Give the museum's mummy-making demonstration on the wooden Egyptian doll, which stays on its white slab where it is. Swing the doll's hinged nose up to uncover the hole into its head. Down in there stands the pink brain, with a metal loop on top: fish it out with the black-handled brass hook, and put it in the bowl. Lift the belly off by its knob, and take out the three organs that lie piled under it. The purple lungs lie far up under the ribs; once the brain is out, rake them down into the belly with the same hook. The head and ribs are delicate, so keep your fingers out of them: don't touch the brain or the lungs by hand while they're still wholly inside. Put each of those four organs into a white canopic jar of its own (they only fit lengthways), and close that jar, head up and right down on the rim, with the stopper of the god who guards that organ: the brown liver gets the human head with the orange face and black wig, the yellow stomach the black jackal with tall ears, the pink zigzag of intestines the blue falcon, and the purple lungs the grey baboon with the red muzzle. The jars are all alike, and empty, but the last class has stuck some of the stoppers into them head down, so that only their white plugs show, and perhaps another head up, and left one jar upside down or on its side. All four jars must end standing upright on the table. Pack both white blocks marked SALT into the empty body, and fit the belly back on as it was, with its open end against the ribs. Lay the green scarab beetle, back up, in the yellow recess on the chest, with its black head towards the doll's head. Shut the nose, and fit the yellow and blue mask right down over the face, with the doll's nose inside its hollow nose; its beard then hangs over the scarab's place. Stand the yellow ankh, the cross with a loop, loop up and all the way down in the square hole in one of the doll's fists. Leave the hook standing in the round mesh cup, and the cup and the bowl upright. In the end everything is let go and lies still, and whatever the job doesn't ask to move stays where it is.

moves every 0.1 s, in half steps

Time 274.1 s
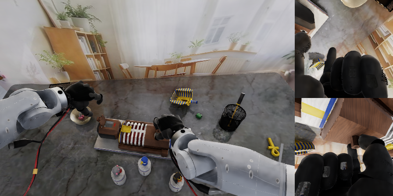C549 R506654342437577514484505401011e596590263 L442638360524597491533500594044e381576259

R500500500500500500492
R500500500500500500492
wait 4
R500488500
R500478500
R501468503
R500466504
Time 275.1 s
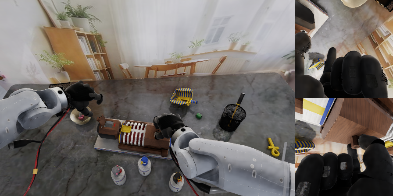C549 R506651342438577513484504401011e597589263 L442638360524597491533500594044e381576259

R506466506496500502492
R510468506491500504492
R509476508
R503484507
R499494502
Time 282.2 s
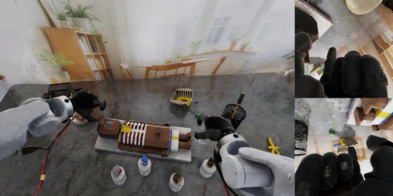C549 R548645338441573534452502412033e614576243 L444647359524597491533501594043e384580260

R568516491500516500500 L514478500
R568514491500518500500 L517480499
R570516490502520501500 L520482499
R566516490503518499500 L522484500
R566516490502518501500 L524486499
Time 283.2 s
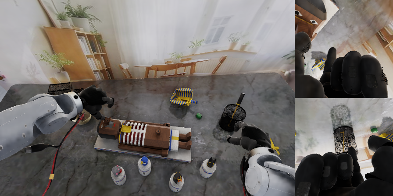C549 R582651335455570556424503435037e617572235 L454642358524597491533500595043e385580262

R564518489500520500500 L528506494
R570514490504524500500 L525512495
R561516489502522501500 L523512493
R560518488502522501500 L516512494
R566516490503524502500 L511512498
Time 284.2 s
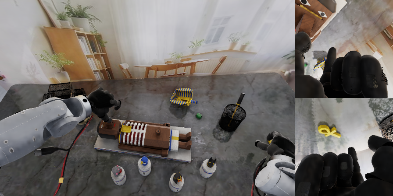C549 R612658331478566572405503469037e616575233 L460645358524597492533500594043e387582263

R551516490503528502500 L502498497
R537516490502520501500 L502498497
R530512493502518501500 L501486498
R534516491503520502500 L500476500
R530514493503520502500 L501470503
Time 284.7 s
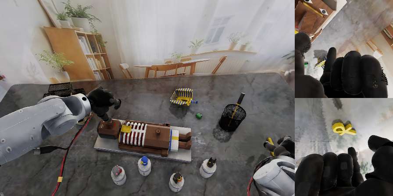C549 R623661329493563577400501490037e614580233 L460642357524597491533501594043e387581263

R518510495500512500500 L502482501
R514506497500508500500 L502486501
R518508495502510501500 L500486500
R516508494502510501500e490520494 L499484502
R513508494500510500500e489520491 L499486502
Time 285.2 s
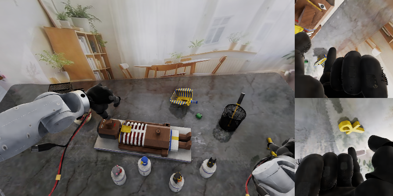C549 R627663328500562578400501499037e612583233 L460638357524597491533501594043e386580263

R513510494500510500500 L500486500
R513508494502510501500 L502486501
R513508494502508501500 L502488501
R508506495 L502492501
R502504497 L500496500
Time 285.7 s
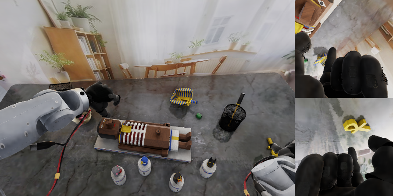C549 R630664327504561579400500505037e611586233 L460636357524597491533501594043e385580263

hold
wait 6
R502516497
R502530494
R498524496
R497520501
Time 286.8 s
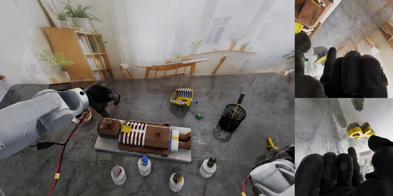C549 R630668326505562579400500506037e609588233 L460636357524597491533500594043e385580263

R500518504
R499520502
R499516502
R499514502
R497514501
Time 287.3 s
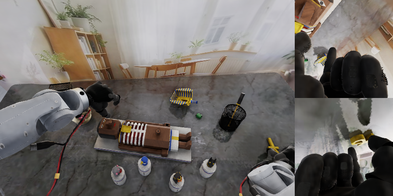C549 R630673326505562579400500506037e607591234 L460636357524597491533500594043e385580263

R497512501e488516497
R498512503e489516495
R501510498499502502461
R501504498500502500461
R499504497497500501481
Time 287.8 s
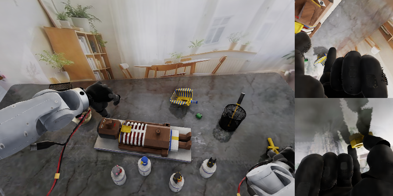C549 R630674327505561579400501506023e606593233 L460636357524597491533500594043e385580263

R499504497497500501481
R498504499499500502481
R498504499
R498504499
R498504499
R498504499
R498504499
R498504499
R498504499
R498504499
R498494499 L506500502499502497500
R498486499 L511500505
R498458499 L513500506498502496500
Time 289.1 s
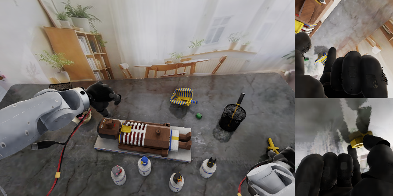C549 R630673326505562578400499506023e606592233 L461636357525596491534500594043e386580263

R501430503 L514502504
R501432506 L508502505498502499500
R495436508501490491490 L511502505497502498500
R487434509498484485490 L513502506498502496500
R480442513498478477490 L514502504498504496500
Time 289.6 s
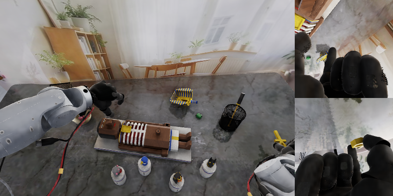C549 R629657327504563578400507499023e613582230 L464636358527595487536502593043e388581265

R474456514498472473490 L514500504
R473466513497472475490 L515500507498502496500
R474464514497472475490 L516502505
R474464514497472472490 L515502507498502496500
R475464513497472472490 L516502505498504496500
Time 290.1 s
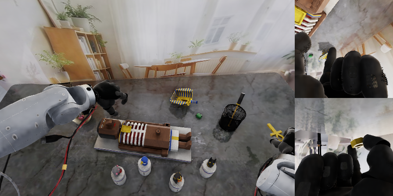C549 R622648330500565576408531474023e616577231 L468637359530594484539503592043e390582268

R474466514497472475490 L515502507497504498500
R474464514498472473490 L516502505497502498500
R471470515497472472490 L516502505498502496500
R468474513496472473490 L514502504498504496500
R465480513497472475490 L513502506
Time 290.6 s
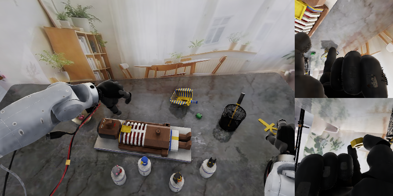C549 R615641333497567574426548453023e618571232 L471637360531593481541504591043e393582270

R463484514498472473490 L516502505498502496500
R461492513497472472490 L517502504496504495500
R463494514497472472490 L514502504
R463494514497474475490 L515502507497502498500
R461494513497474475490 L516502505
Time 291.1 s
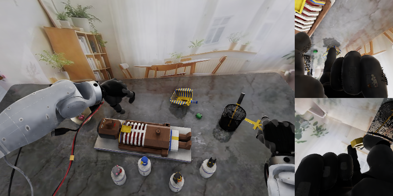C549 R605640337495570571454562436023e618570234 L475637361534592478544505590043e395583272

R460494515498472473490 L516502505498502496500
R460494515498474473490 L514504504498504496500
R460494515498474473490 L514504504498504496500
R457492515498472473490 L516502505
R457494515496474473490 L516504505497502498500
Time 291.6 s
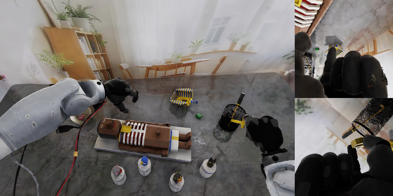C549 R592639340496574567492567426023e618568236 L479637362536590475546506588043e399584274

R454494516497474475490 L516504505495504497500
R448494514497472475490 L514504504
R448496514498472473490 L514502504498502496500
R445496515498472473490 L517502504
R444496517497472475490 L516504505497502498500
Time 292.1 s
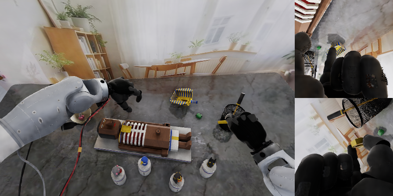C549 R579640343499577564527562426023e618567239 L482638363538588472549507587043e402584277

R442494517499472476490 L516502505497504498500
R442494517499474476490e497508508 L514504504498504496500
R440496516497474475490e496508510 L514504504498502496500
R442494517499472476490 L514504504497502498500
R437494517499472476490 L516502505497504498500
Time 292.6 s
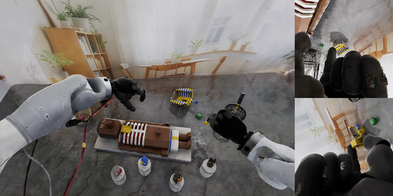C549 R564641346502579561559549435023e617569242 L486638364539587468552508585043e406585279

R436496518498474473490 L516502505498504496500
R428498516497472475490 L514504504498502496500
R425498516499472476490 L514504504497502498500
R455494511501482487490 L511502502
R455496511500484486490 L510502504498502499500
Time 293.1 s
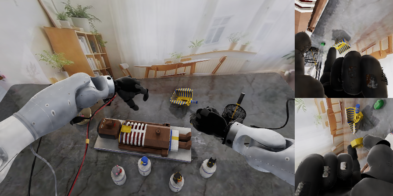C549 R549642349505580560579533449023e614571249 L489638365540585466554508584043e409585281

R442504513498478477490 L511504502497502498500
R449496510500482486490 L511502502
R452496512500482486490 L511502502499502497500
R440504512498476477490 L512504503498504496500
R448496512500482486490 L510504504
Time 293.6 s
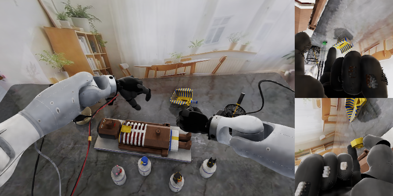C549 R536644351509580559591517463023e610573257 L491638366541583463556509582043e412585283

R454494513501484487490 L510502504
R456504510499482483490 L510502504
R449500510500482486490 L511502502498502499500
R471496508501490491490 L506502502
R478496505500492493490 L504502500
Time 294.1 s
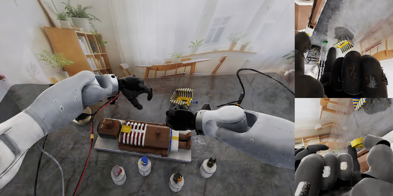C549 R526644353511580559596506474023e606575264 L493638367542583462557509582043e414584284

R478500505499490490490 L504502500498500499500
R473498504501490491490 L506502502
R480498506502492494490 L506502502499502497500
R483500504500492493490 L504502500
R485500505500494493490 L502504501
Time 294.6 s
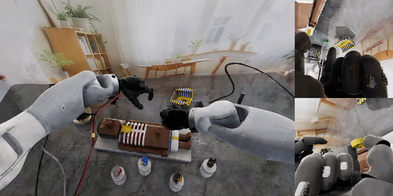C549 R521645354512580559598500481023e603575268 L494639367543582461557509581043e415585284

R483498504500494496490 L504502500
R485498505500494496490 L504502500
R491500504500496496490 L504502500
R494498501
hold
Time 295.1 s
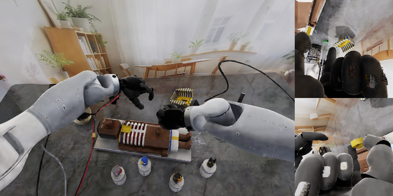C549 R519645354512579560599497484023e601575270 L494639367543582461558509581043e416585284

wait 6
R502504501
R501508503
R499512502
R498514499
R499516497
R498516499
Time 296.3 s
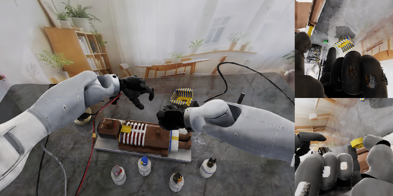C549 R519647355513579560599497484023e600576270 L495639367543582461558509581043e416585284

R497518498
R499518497
R499518497
R499518497
R498510499500500500517
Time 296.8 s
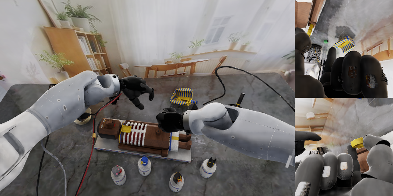C549 R519651355513579560599497484023e599577270 L495639367543582461558509581043e416585284

R498506499500500500517
R500502500500500500513
hold
hold
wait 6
R498470499
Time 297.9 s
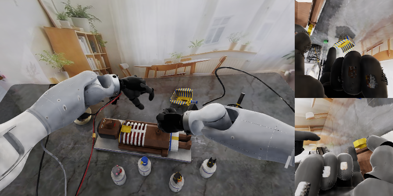C549 R519651354513579560599496484033e600577270 L495639367543582461558509581043e416585284

R498440499
R505432510500508507500
R514444516499518513500
R522472514496526517500
R523490512495530518500
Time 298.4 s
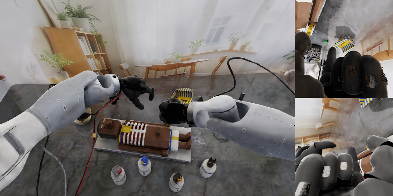C549 R522640356513582556595505470033e603575267 L495639367543582461558509581043e416585284

R525502509494530520500
R524500511494530520500
R526500512493532519500
R524498511494532520500
R524498511494530520500
